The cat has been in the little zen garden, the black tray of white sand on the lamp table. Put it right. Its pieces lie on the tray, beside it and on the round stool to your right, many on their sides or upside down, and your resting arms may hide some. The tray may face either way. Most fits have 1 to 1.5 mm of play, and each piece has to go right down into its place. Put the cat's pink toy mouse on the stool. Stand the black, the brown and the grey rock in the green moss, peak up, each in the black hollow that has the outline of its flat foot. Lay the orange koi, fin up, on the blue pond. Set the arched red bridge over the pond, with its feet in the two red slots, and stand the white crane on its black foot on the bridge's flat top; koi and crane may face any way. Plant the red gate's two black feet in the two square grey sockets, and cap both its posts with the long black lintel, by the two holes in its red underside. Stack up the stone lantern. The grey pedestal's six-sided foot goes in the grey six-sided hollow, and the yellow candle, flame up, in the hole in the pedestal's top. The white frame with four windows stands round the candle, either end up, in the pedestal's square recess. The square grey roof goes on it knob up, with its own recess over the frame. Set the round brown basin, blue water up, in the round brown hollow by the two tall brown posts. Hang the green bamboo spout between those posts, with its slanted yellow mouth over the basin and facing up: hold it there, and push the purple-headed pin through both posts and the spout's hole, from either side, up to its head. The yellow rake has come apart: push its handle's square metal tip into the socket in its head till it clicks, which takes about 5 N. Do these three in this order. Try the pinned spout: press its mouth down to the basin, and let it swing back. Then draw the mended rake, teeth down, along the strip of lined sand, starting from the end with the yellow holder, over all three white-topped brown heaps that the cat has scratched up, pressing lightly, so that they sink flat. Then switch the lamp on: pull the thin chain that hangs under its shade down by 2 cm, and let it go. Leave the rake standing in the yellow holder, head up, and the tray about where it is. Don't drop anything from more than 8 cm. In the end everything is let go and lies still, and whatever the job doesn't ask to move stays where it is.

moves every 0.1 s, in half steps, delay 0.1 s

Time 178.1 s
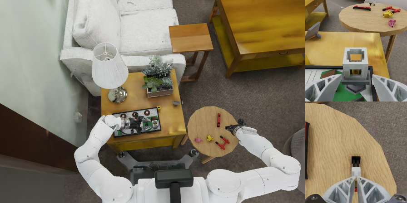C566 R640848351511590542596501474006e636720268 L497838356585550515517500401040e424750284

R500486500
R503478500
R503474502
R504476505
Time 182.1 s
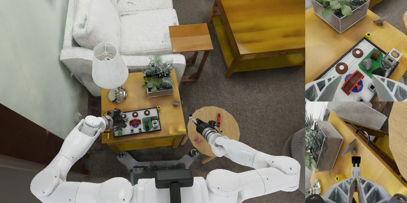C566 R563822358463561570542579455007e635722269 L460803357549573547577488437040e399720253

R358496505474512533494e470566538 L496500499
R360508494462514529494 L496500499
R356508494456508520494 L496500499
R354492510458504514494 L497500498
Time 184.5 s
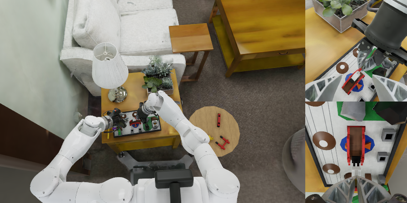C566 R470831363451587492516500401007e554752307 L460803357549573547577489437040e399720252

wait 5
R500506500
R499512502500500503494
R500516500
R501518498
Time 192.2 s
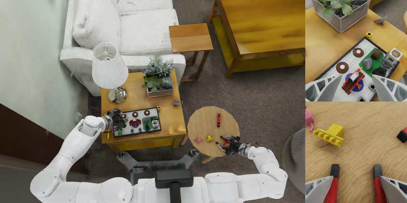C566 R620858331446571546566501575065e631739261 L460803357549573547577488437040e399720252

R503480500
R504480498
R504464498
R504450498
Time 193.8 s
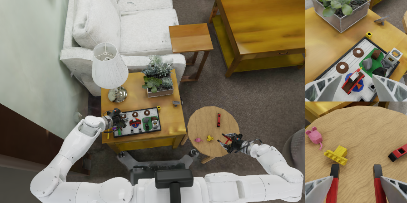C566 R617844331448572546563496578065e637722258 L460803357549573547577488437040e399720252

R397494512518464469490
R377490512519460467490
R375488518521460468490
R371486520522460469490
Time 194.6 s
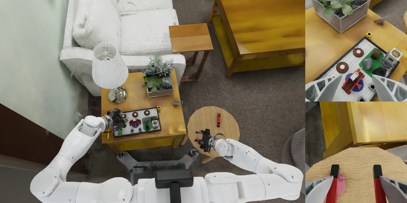C566 R579843335464583543507457590065e637723260 L460803357549573547577488437040e399720252

R357488519521460471490
R354488520520460473490
R353486521520460473490
R355484525521460471490e427588566
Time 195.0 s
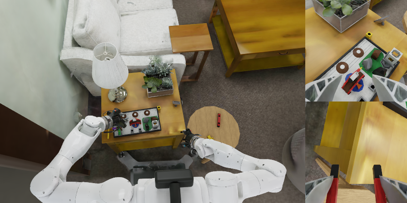C566 R553844338475586545466449579065e629741268 L460803357549573547577488437040e399720252

R352482526523460472490e414582573
R352486523520460473490
R356488521520460470490
R356480531524460471490
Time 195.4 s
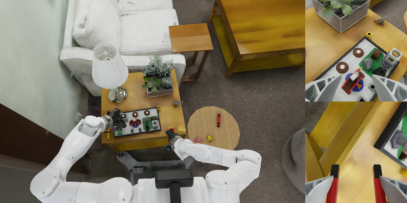C566 R529843341483585550434452558065e612755282 L460803357549573547577488437040e399720252

R355480525522458469490
R356482524521458468490
R356482524522458469490
R359482520522458469490
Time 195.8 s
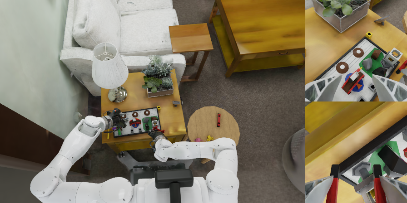C566 R508842344488581557414463534065e591760296 L460803357549573547577488437040e399720252

R361484517521458468490
R372484515522460467490
R386484513522460467490
R410486508517466473490
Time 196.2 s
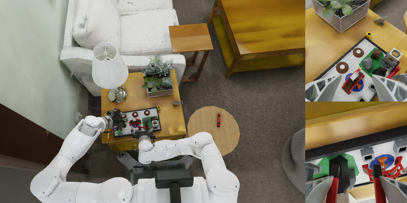C566 R482841348490575566401487499065e564759303 L460803357549573547577488437040e399720252

R430486508515474479490
R460500503510486490490
R481512499504494498490
R496518499
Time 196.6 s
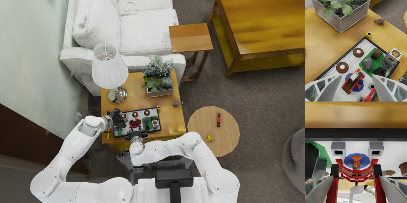C566 R471840350489571570401499484065e552757303 L460803357549573547577488437040e399720252

R498516499
R498512499
R498512499
R497506500
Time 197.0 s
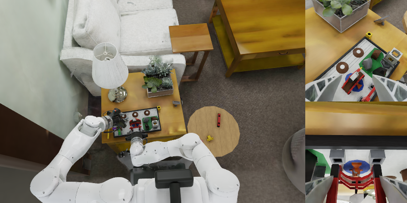C566 R471844349488571570401500484065e551758301 L460803357549573547577488437040e399720252

R497502498
R497500498
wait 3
R497500500
R497504498
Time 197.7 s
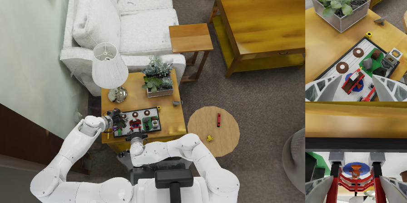C566 R471845349488570570401500484065e550759301 L460803357549573547577488437040e399720252

R498504499
R498504499
hold
R498504499
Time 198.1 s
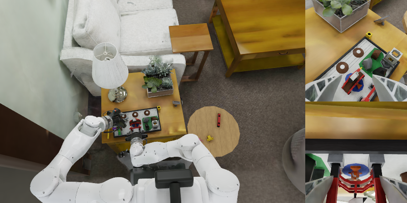C566 R470845349488570570401500484065e550759300 L460803357549573547577488437040e399720252

R498504499
R500504500
R500504500
R500504500
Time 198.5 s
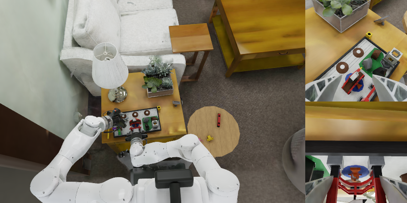C566 R470846349488570570401500484065e550759300 L460803357549573547577488437040e399720252

hold
hold
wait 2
R500504500
R500508500
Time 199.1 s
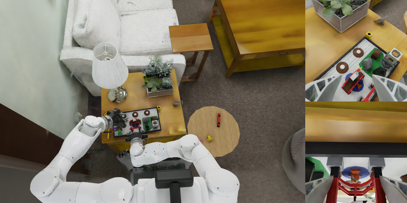C566 R470847349488570570401500484065e549760300 L460803357549573547577488437040e399720252

R501510498
R500508497
R498504499499500502514
R498502499499500502507
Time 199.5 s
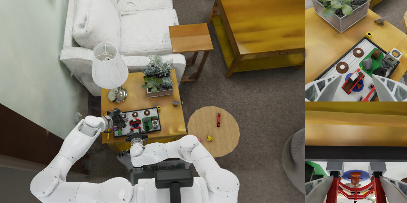C566 R470848349488570570401500484067e549760299 L460803357549573547577488437040e399720252

hold
hold
hold
hold
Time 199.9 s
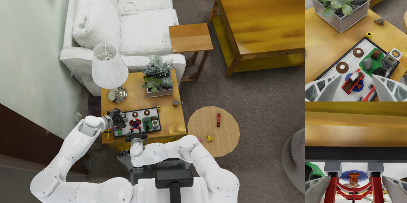C566 R470848349487570570401499483072e549760299 L460803357549573547577488437040e399720252

hold
R503494492
R503486485
R504474478
R506466475
R525468489
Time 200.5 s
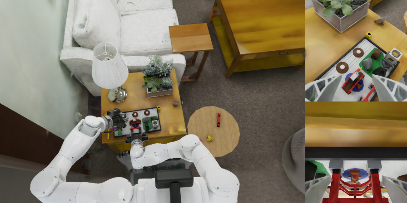C566 R471845345488571569401499484072e552760300 L460803357549573547577488437040e399720252

R546474504
R588482522498502499492
R611484527497504498492
R631490534495506496488
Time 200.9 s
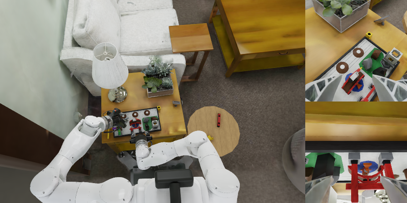C566 R481840344487572568401498483067e562757304 L460803357549573547577488437040e399720252

R634490534494508498491
R637492533491508498487
R637494533491508498491
R638496535490510497488
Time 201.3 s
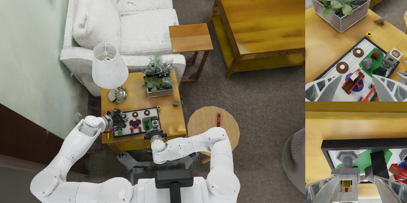C566 R505839349489576564401497487051e584751307 L460803357549573547577488437040e399720252

R638496532490512497492
R637494533487512498488
R639496530485512497491
R638494535487514498495e586458457
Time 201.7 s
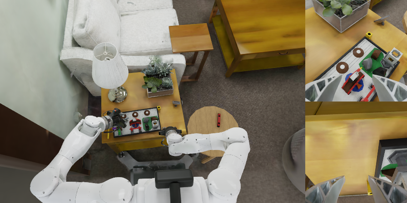C566 R529839353493582557400497493036e604742303 L460803357549573547577488437040e399720252

R638498532487514498500e577460452
R640502526484516498500
R640502526485516497500
R638498535487514498500
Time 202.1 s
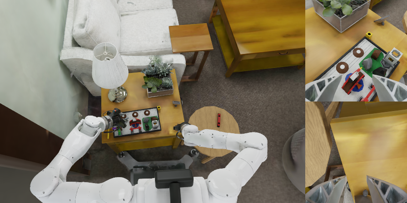C566 R554839358498588547400497502033e618734295 L460803357549573547577488437040e399720252

R636500531485512497500
R638500532487514498500
R634500531488512499500
R636504531490512497500
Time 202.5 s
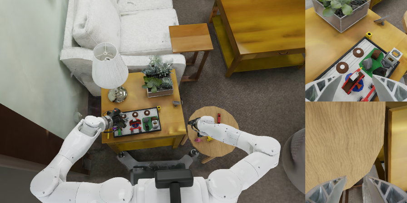C566 R579840362501593537400497509033e625727289 L460803357549573547577488437040e399720252

R634506531492510497500
R628508529494508498500
R627512526492508497500
R611518522492506497500e498512499
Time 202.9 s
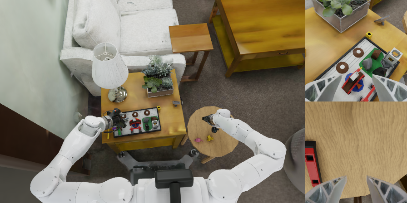C566 R604842368503595530401498515033e627724286 L460803357549573547577488437040e399720252

R590520519497504498500e493518502
R555528506496504499500
R537532500
R510518503
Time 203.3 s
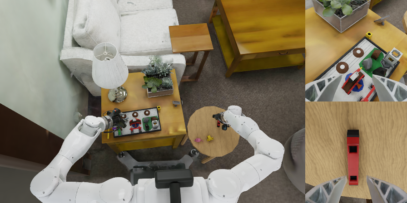C566 R619845371505596528402500518033e627726287 L460803357549573547577488437040e399720252

R502510497
R500504497
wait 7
R501522506
R499544512500498500500
